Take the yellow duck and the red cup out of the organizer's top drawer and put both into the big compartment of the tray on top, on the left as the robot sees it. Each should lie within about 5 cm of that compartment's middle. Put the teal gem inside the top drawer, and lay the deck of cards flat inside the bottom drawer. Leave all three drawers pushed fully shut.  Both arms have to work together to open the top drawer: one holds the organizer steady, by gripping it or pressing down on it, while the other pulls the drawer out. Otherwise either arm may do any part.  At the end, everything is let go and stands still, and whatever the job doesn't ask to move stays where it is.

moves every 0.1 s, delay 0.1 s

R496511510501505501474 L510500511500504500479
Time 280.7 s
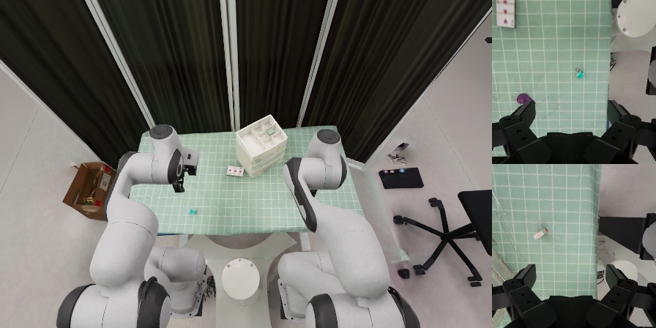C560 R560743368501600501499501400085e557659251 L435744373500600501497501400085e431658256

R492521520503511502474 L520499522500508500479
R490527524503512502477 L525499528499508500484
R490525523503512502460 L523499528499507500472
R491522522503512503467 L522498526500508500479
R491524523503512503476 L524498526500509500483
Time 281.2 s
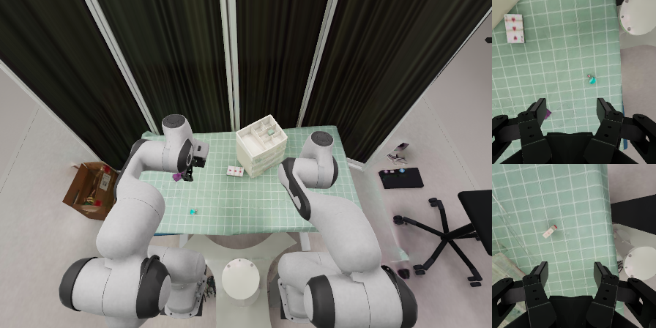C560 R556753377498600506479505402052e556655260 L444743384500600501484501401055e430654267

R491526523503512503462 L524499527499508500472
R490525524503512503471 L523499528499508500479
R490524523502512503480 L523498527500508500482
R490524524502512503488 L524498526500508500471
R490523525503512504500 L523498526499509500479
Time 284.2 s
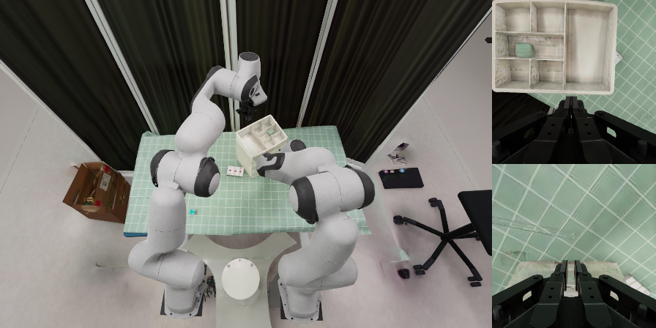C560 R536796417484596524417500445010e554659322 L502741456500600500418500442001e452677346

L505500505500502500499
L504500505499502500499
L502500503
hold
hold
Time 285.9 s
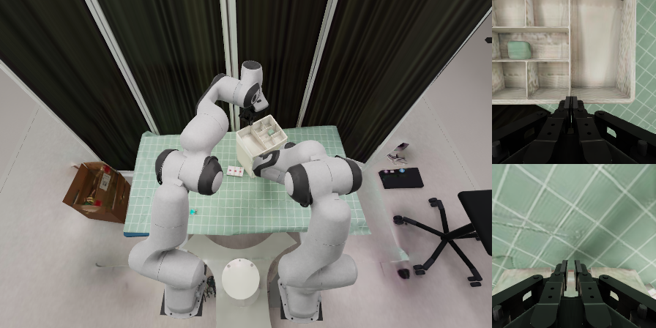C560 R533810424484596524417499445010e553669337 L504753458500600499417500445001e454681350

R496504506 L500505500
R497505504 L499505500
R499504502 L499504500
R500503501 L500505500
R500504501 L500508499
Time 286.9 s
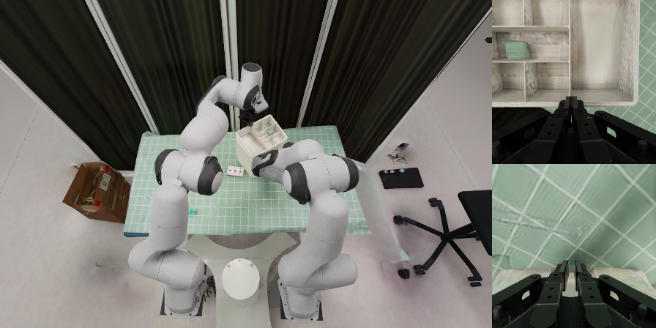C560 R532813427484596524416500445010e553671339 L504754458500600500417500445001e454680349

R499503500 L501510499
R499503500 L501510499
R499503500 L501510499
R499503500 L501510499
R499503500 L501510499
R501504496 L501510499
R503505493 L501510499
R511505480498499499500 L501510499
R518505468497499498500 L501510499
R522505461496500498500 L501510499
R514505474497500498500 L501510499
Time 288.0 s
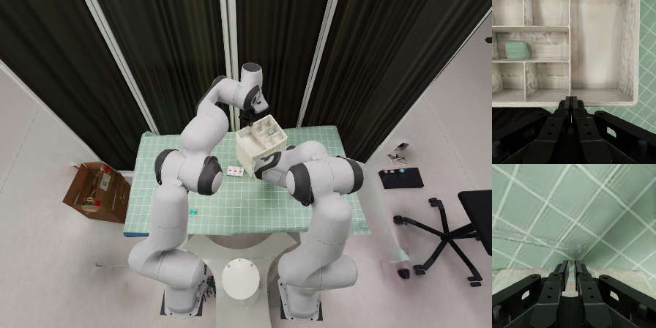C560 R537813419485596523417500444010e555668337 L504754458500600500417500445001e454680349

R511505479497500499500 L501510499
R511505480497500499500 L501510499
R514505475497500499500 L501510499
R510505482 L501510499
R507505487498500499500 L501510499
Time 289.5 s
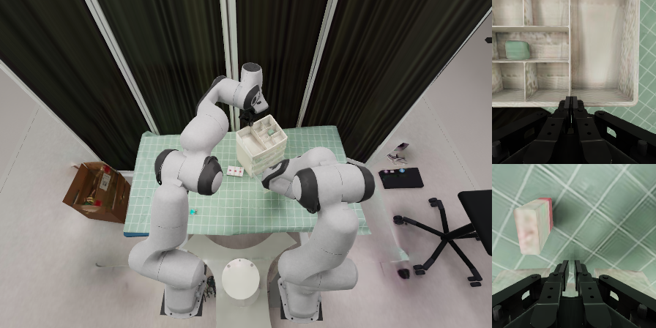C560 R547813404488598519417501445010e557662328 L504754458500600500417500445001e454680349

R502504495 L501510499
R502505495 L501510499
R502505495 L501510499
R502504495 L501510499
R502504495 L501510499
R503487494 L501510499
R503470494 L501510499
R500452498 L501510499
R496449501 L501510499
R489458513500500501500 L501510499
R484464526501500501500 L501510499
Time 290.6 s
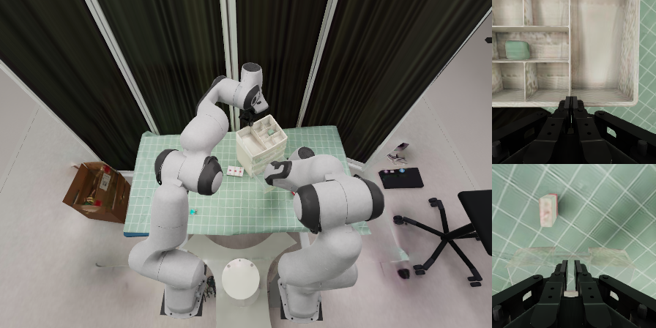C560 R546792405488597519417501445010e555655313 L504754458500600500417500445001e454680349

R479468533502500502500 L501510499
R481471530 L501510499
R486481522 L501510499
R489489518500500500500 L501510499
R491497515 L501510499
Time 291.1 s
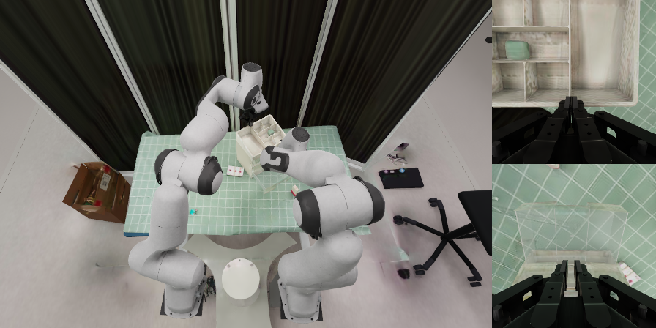C560 R537780419486597521417500444010e554654310 L504754458500600500417500445001e454680349

R492498513 L501510499
R492498512 L501510499
R493499510 L501510499
R497501505 L501510499
R498503504 L501510499
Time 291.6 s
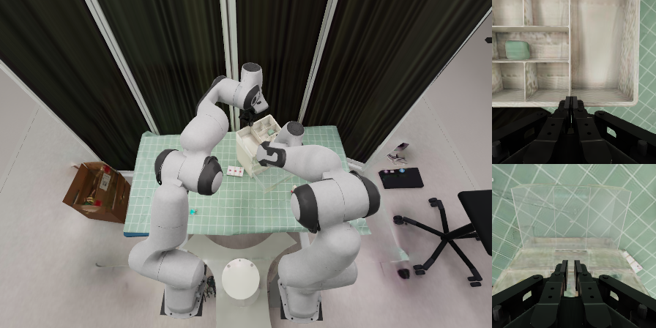C560 R533779425485596522417500444010e554656315 L504754458500600500417500445001e454680349

R498503503 L501510499
R497504505 L501510499
R498504504 L501510499
R499504502 L501510499
R499503501 L501510499
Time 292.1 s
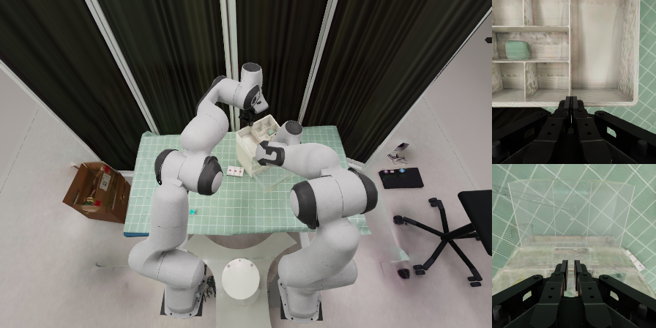C560 R532781426485597521417500444010e554657318 L504754458500600500417500445001e454680349

R499503501 L501510499
R499503501 L501510499
R499504501 L501510499
R499503501 L501510499
R499503501 L501510499
R499503501 L501510499
R499503501 L501510499
R499503501 L501510499
R499503501 L501510499
R499503501 L501510499
R499503501 L501510499
R501505497 L501510499
R504506493 L501510499
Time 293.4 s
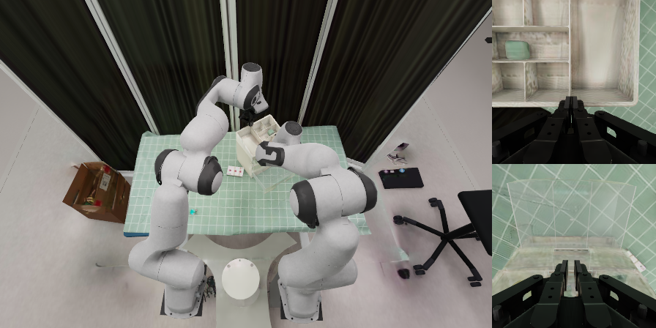C560 R532782427485597522417500444010e554657317 L504754458500600500417500445001e454680349

R511506480499500499500 L501510499
R518506467497500499500 L501510499
R522505461496500499500 L501510499
R514505474 L501510499
R511505479 L501510499
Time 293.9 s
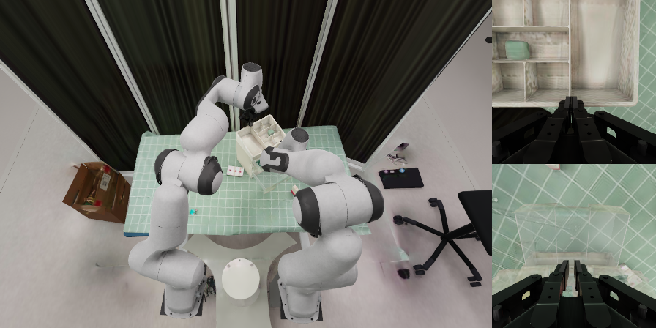C560 R539782417486597520417500445010e555655311 L504754458500600500417500445001e454680349

R511505479498500499500 L501510499
R513505475 L501510499
R509505482 L501510499
R506505487 L501510499
R506505487 L501510499
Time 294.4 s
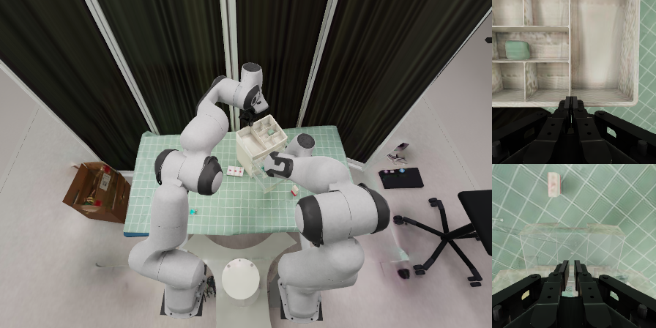C560 R543782409487597520417500445010e555653304 L504754458500600500417500445001e454680349

R507505485498500499500 L501510499
R506505487 L501510499
R505505489 L501510499
R505505489 L501510499
R506505488 L501510499
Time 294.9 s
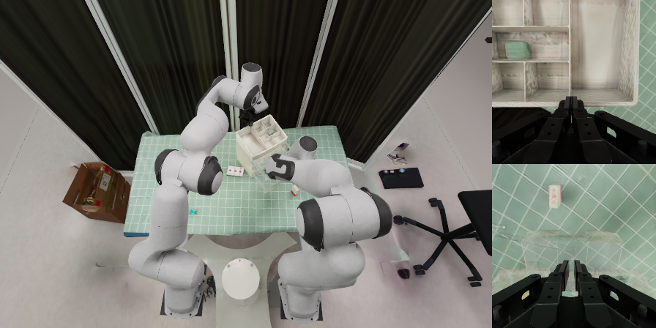C560 R546782406488597519417501445010e555652302 L504754458500600500417500445001e454680349

R505505489 L501510499
R504505491 L501510499
R502505494 L501510499
R501505495 L501510499
R501505495 L501510499
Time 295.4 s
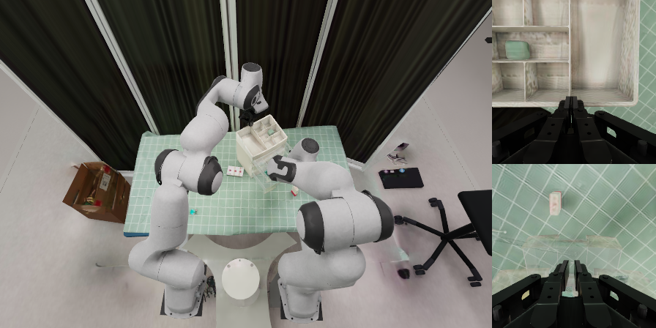C560 R547782404488597519417501445010e555652299 L504754458500600500417500445001e454680349

R501505495 L501510499
R501505495 L501510499
R501505495 L501510499
R501505495 L501510499
R501498495 L501510499
R502491494 L501510499
R502476494 L501503499
R502464496 L501497499
R501475496 L501496499
R502487498498495497500 L497488495500496500514
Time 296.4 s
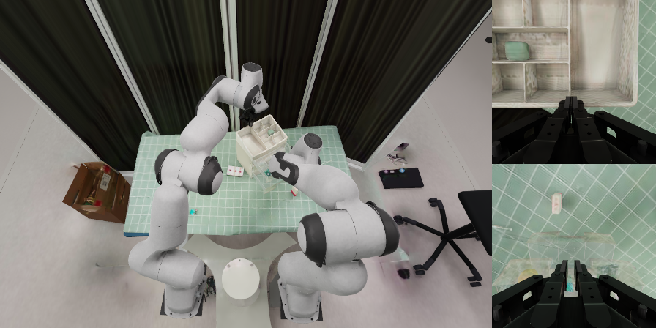C560 R548772402488597519417500444010e555651292 L504754458500600499417500445001e453679348

R503493499499491495500 L493482491500493500500
R502490503499487494507 L484484480500491500507
R502493503499483493507 L479492474500489500500
R502499503499483492509 L476503471500488500504
R502500505499483492500 L478506472501488500507
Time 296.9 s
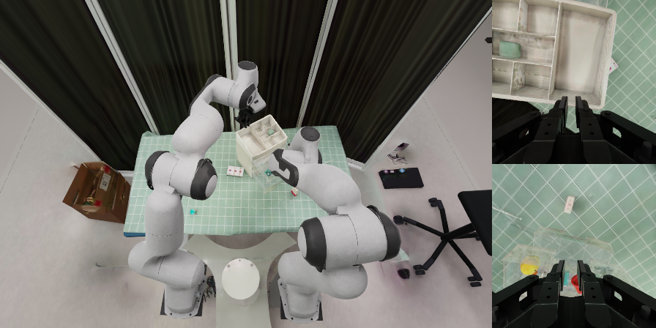C560 R548768403494599516433507426017e555651290 L498747449500600499426499432012e450671340

R502498505499483493506 L478506473501488500510
R502498505498483493500 L478507473501489499506
R502499505498483493507 L478510474500489499513
R501500504498483493500 L478511474500488500507
R501499505498483493507 L479512474501488500513
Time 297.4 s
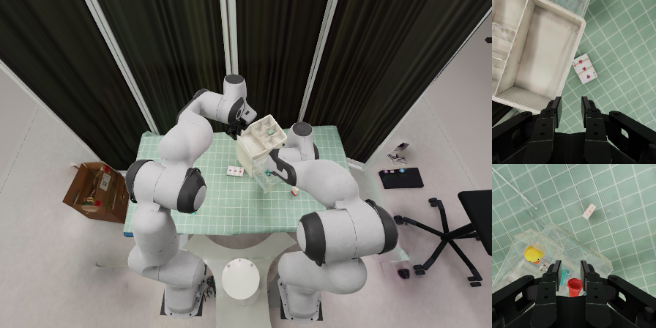C560 R549767407503599513465514407028e555651294 L485752433500600499445499416031e444660325

R502498505497483493500 L479512474501488500507
R502498505497483493507 L478514474501488499512
R502499505496484493500 L479515476501489499507
R502500505496483493505 L480515476501489500508
R502499506496483494500 L479516475500488500500
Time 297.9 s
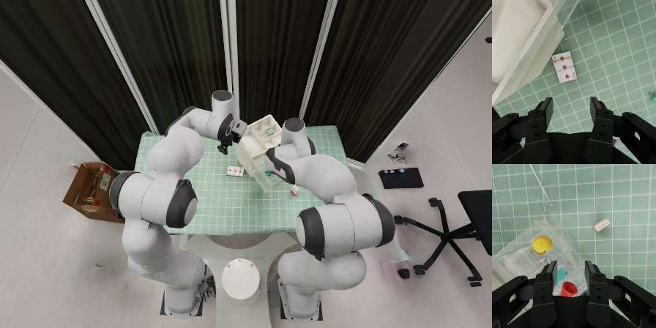C560 R549767409510599511496511401035e555651297 L476758421500600500463500407045e440655314

R502498506496483494500 L479516477500488500500
R503498504496483493500 L479517477501488500500
R501499505496484493500 L480518477501489500500
R501500505495484494500 L481518476501489500500
R503499505494483494500 L479518478501488500500
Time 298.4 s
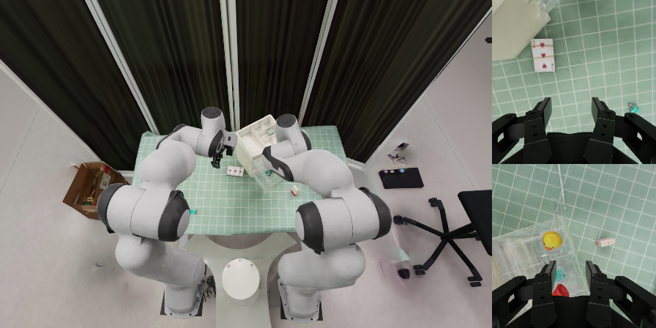C560 R549767412518598509529503404037e555652301 L466766408499600499484499401048e437652305

R503498506494483494500 L480518478501488499500
R502498505494484494500 L480518477500488499500
R501498505494484494500 L480519477500488500500
R502498505494483494500 L480518479501489500500
R503498505494483494500 L481519479501489500500
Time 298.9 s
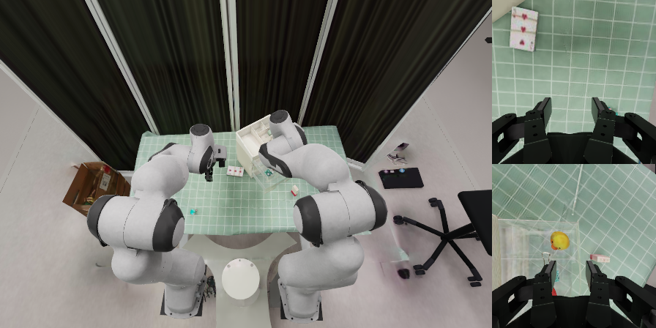C560 R550766415526596506558489420037e554653306 L456776396500600499507499400048e435651298

R503499505493484494500 L480519478501488500500
R502499506493484494500 L480519478501488500500
R502498506493484495500 L480519478501489500500
R502497505493484495500 L480519478501489500500
R503497505492484495500 L480518479501488500500
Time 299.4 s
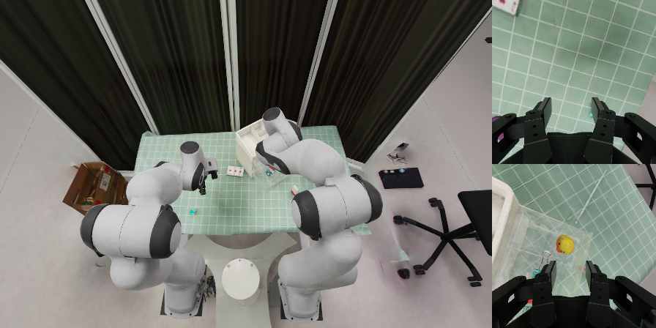C560 R550766418534594504580473447037e553655311 L445787383500600499531499405048e433651294

R502498506492484494500 L480518478500488500500
R502499506492485494500 L482516481500490500500
R502498505492485495500 L485514484501492500500
R502497505491486496500 L488511487501493501500
R503497505493488496500 L489509487501494501500
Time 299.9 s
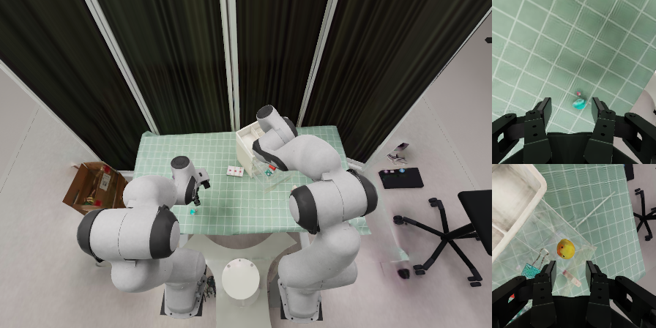C560 R551766421541591501588460475037e553656315 L437795374500600499546499411048e432651292

R503498504495491496500 L491507491501495500500
R502499501498496497500 L493505492500496500500
R501498500 L494504493500496500500
R501498500 L495503495
R501499500 L495504495501498500500
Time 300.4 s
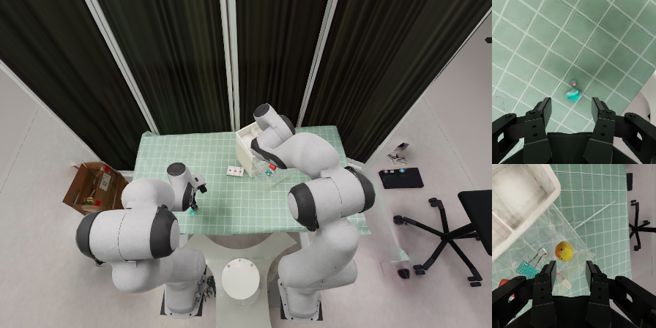C560 R551765422544590501589456487037e552657317 L434798369500600499554499416048e432651292

L494504495500498500500
L494503495500497500500
L496503496
L498502498
hold
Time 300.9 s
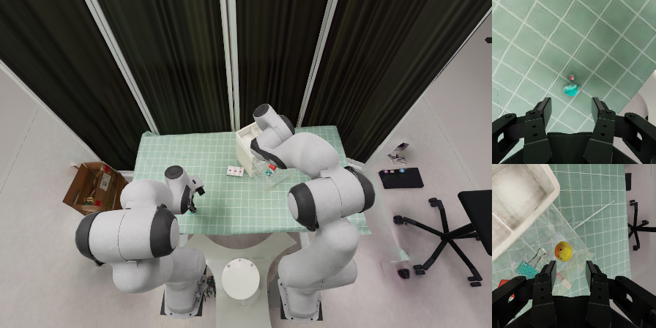C560 R551765422545589501589455487037e552657317 L432799367500600499557499418048e432651292

hold
hold
R503509500500499503500 L500510500500495500500
R505518500500498505500 L500519501500490500500
R506524500500499504500 L501526501500493500500
R505521500 L502522502
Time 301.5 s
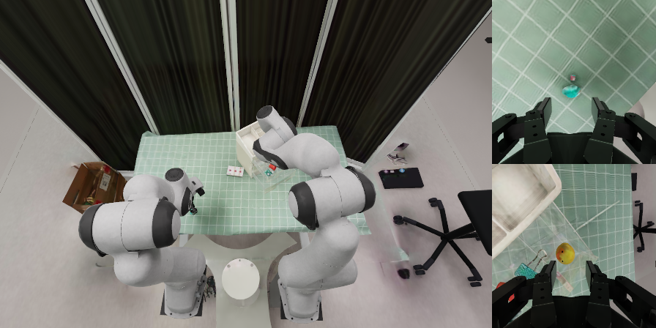C560 R553770422542591501590459488037e553657318 L431805367500600499563499422048e432651298

R501513501 L501513502
R501510501 L501510501
R503510500 L500509500
R503510500 L501510500
R502509500 L501509501
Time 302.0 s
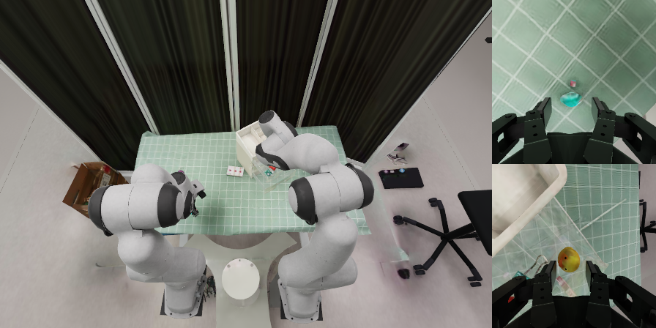C560 R554776422542591501590459488037e553659321 L431812367500600499564500423048e432653310

R502507500 L501507501
R502507500 L500507501
R502508500 L500507501
R501505501 L501506501
R500503500500500501463 L501503500500500500460
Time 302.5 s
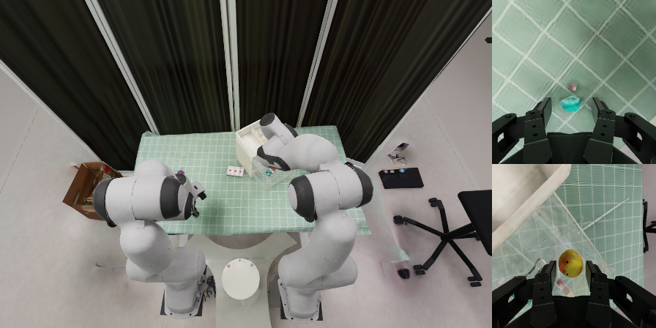C560 R555780422542591501590459488037e553660323 L431815367500600499564500423048e432655316

R500501500500500501463 L501501500500500500460
R500501500500500501466 L501500500500500500460
R500501500500500501470 L501500500500500500466
R500501500500500501470 L501500500500500500470
R500501500500500500470 L501500500500500500470
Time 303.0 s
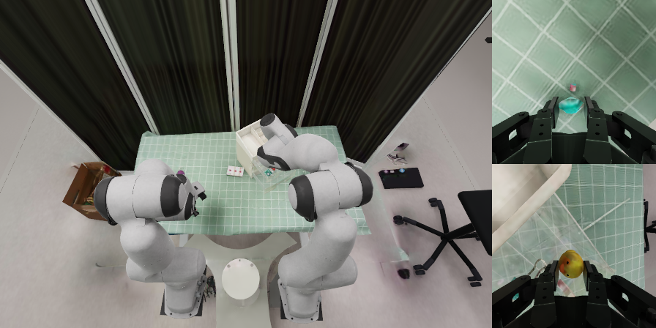C560 R555780422541591501591459488030e553660323 L431816367500600500564500423030e432655316

L500500500500500500470
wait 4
R498494500 L500493500
R497487500 L500486500
R491471499500503501490 L503478500500505500490
R486459499500506501490 L505475499500510500490
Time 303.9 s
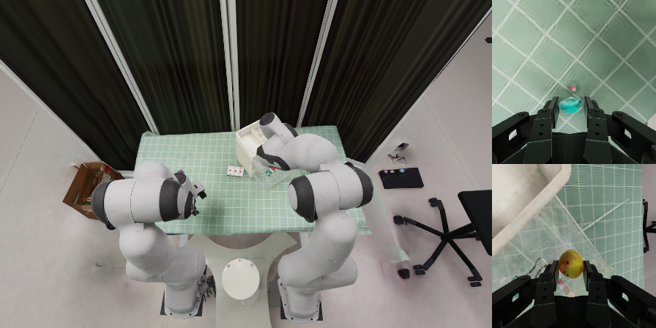C560 R554776422541591500590460486030e553659322 L432811368500600500561500421030e432654311

R480459501500510501490 L507481500500512500490
R476469501500512501490 L509488500500512500490
R476475502499512502490 L510493500500512500490
R486484502499507501490 L506495500500507500490
R484483503499507500490 L506492502500509500490
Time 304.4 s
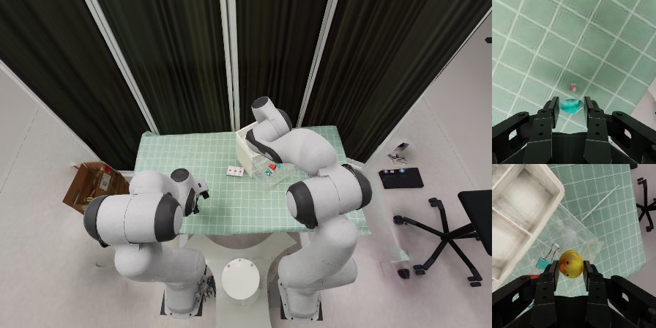C560 R544761422539592494587461471030e551658319 L436805368500600500545500411030e433651301

R477483503500511500490 L510490502500514500490
R475482504500509501490 L511491502500511500490
R475483506499508501490 L511490501500512500490
R475489506499511500490 L512489502499517500490
R467494511499512500490 L516486503499519500490
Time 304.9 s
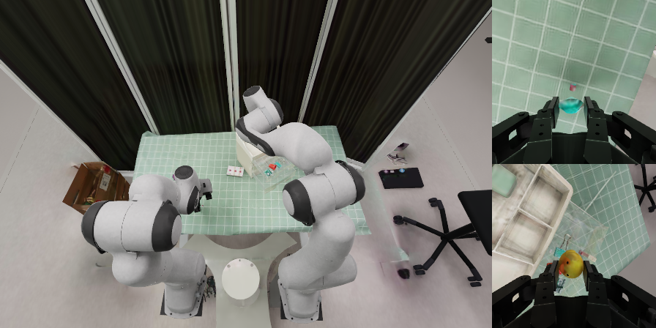C560 R533754424536592487581462456030e548661324 L441801369500600500523500403030e433651296

R463496512499512499490 L517486503500519500490
R467501512499512499490 L515488502500519500490
R469504513499512500490 L515488502500518500490
R475506511499510500490 L515487503500518500490
R481505508499507499490 L515487503500519500490
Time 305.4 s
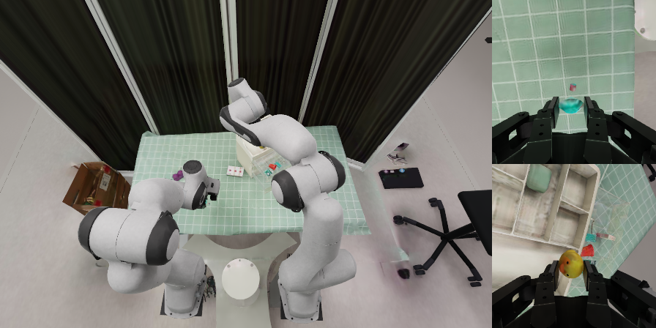C560 R516756429534592479569461440030e542670336 L450794372500600500487500401030e432651291

R486504506499506499490 L514487502499519500490
R486505505499506500490 L515487503499518500490
R491506504500504500490 L515487503500518500490
R494506503500502500490 L515487502500519500490
R497505500 L514486502500519500490
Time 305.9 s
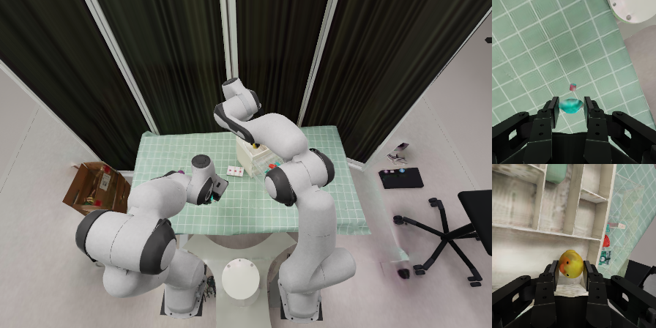C560 R510761432532591475562459433030e539677343 L458788373500600500453500412030e431651288

R498504500 L514485502500518500490
R499504500 L513487502500517500490
R499503499 L510490501499514500490
R498502499 L508492502499511500490
L504495501500506500490
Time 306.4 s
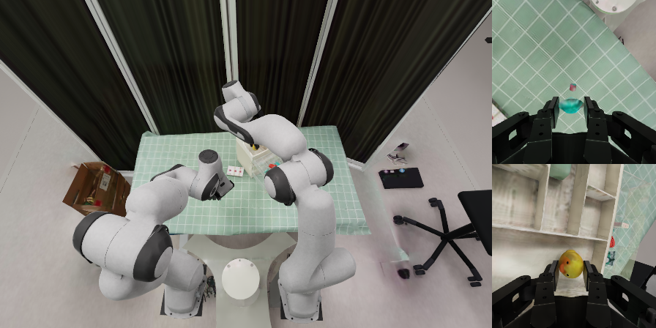C560 R510764432532591474562459433030e539678344 L465782375500600500428500431030e430651286

R499499500 L504496500500505500490
R499499500 L504496500500506500490
R499500500 L505494501500507500490
R499500500 L505493501500507500490
R499500499 L504494500500507500490
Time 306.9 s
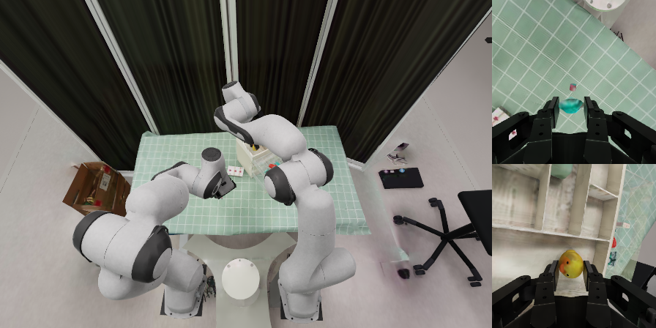C560 R510765432532591474562459433030e539678344 L468780376500600500420500440030e430651286

R499500499 L503495500500505500490
R499500500500500500514 L501497500
R499500500500500500508
R499500500500500500508
hold
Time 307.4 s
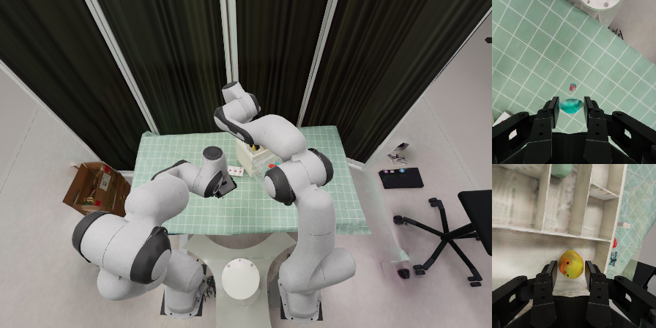C560 R510766432532591474562459433037e539678344 L469779376500600500417500444030e429651285

R499497500
R499498499
hold
hold
hold
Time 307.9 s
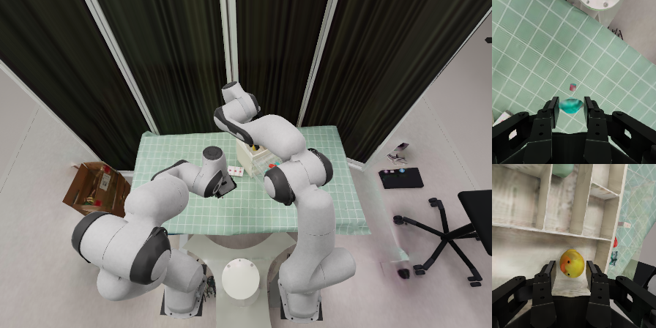C560 R509765432532591474562459433038e538678344 L469778376500600500417500444030e429651285

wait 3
R497486502
R495472504
R499472500505507499500
R506484494510514499500
R513498488512515499505
R514499487511515500505
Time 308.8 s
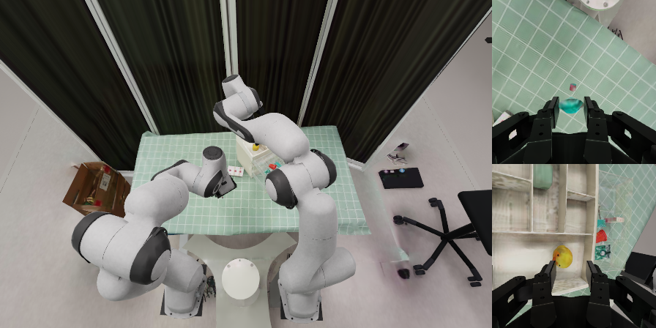C560 R511755431529593480549467419039e540672337 L469778376500600500417500444030e429651285

R513499487511516500506
R513501488511516500500
R513503487511515500500
R512503486511515501500
R512503487511516502500
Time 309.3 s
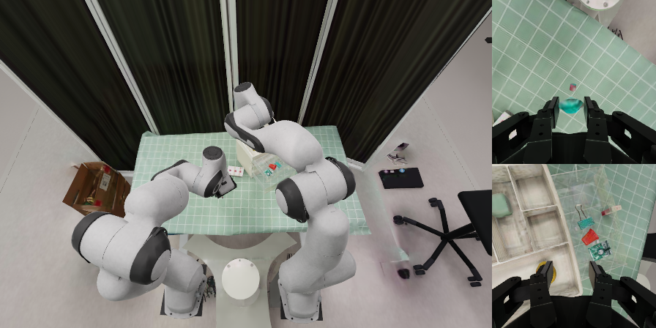C560 R518755425525596490526483405045e545662325 L469778376500600500417500444030e429651285

R513504487511516502500
R513506488510516502500
R511508488510516502500
R510509489510515503500
R510510490510515503500
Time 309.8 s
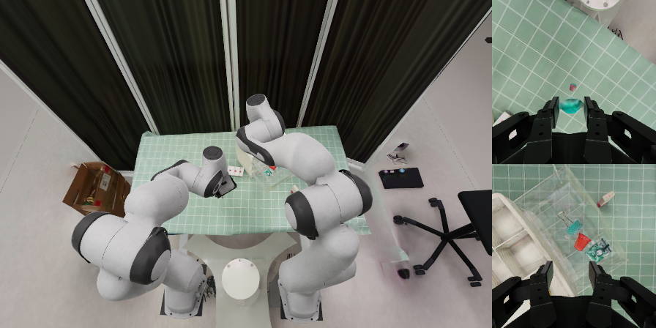C560 R525758419519598503492504400045e550655311 L469778376500600500417500444030e429651285

R509512491509515504500
R508512492508514504500
R506511493508512503500
R506509494507511502500
R503505497504506501500
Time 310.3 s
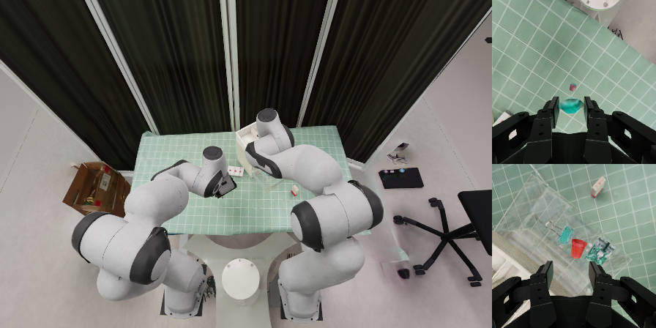C560 R529763415514598512468515406045e552653304 L469778376500600500417500444030e429651285

R503505498503505502500
R503504499503506502500
R504506496504506502500
R503505497503505501500
R503503498504505501500
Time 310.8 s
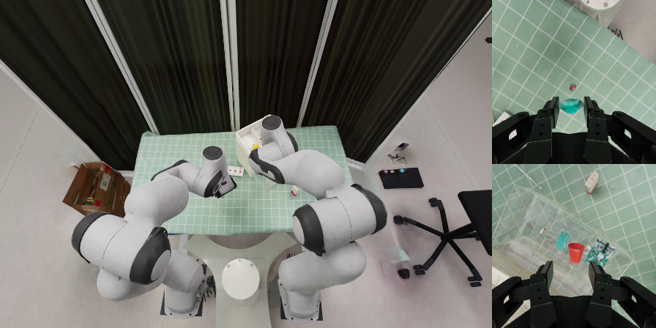C560 R531766413511598516456520412045e553652301 L469778376500600500417500444030e429651285

R504503497503506502500
R503501498502503501500
hold
R499499502
hold
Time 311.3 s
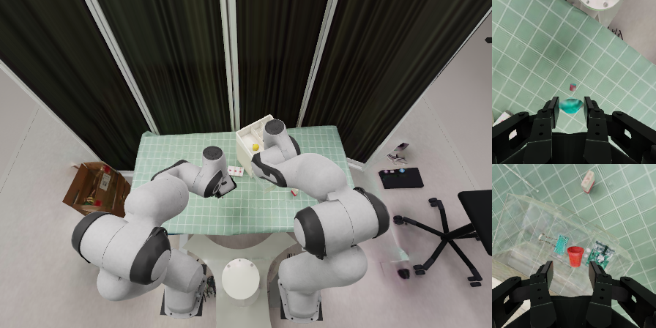C560 R532766412510598518452521415045e553652301 L469778376500600500417500444030e429651285

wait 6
R498501502492501500500
R497502505484502501500
R496506509484502501500
R497511508490501501500
R500518499496500500500
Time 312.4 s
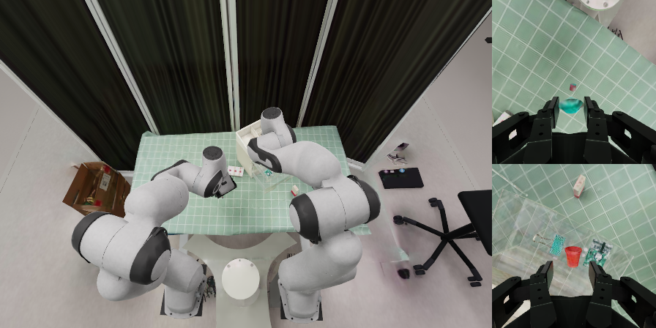C560 R531769414512599500450506414045e552654309 L469778376500600500417500444030e429651285

R500517498
R501514500
R501508500
R501506500
R501506500
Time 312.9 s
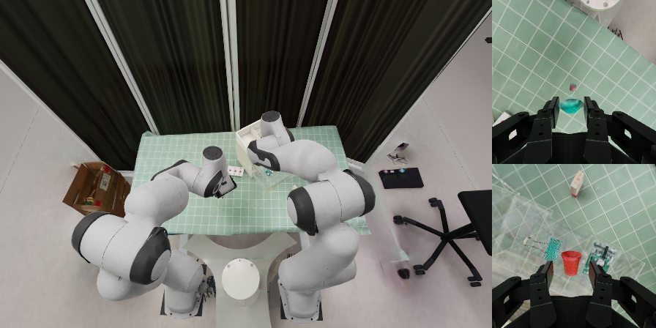C560 R532776414512599498450504414045e551656314 L469778376500600500417500444030e429651285

R501509500
R501509500
R500507500
R500507500
R501506500
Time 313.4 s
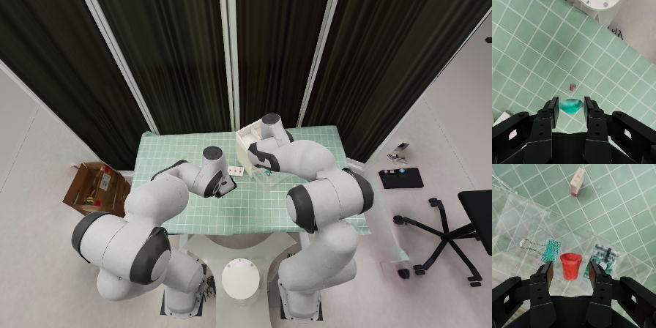C560 R532780414512599498450504414045e551657316 L469778376500600500417500444030e429651285

R501504500500500500460
R501501500500500500460
R500500500501500500460
R500500500501500500467
R500500499500500500473
